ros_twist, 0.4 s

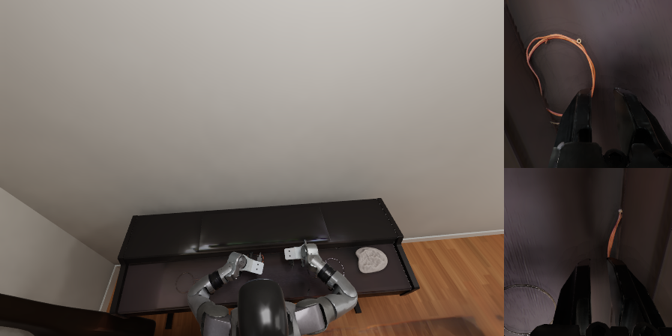R 281 -211 48, 28 4 -96, 96 -1 28, 12. L 247 27 43, 12 -34 -93, -90 37 -25, 16. Camera -87 17 1072, 68 -3 -73, -7 -100 -3

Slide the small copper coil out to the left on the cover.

right_twist: {linear: {x: 0.001, y: 0.000, z: 0.000}, angular: {x: 0.00, y: 0.00, z: 0.00}}
right_gripper: {position: 0.012}
left_twist: {linear: {x: 0.000, y: -0.001, z: 0.000}, angular: {x: 0.00, y: 0.00, z: 0.00}}
left_gripper: {position: 0.016}
